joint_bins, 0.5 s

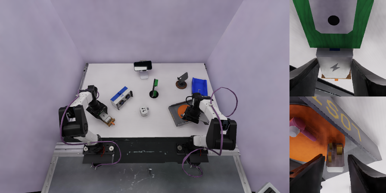R joints -3 77 44 -58 0 113, 210 -285 48, -1 0 -100, -89 45 1, 37. L joints 7 89 53 -55 0 -46, 223 305 44, -2 1 -100, 80 -60 -2, 48. Camera -173 11 951, 52 -1 -85, -1 -100 0

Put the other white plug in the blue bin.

128 127 130 125 128 128 0 131 130 125 133 129 129 14
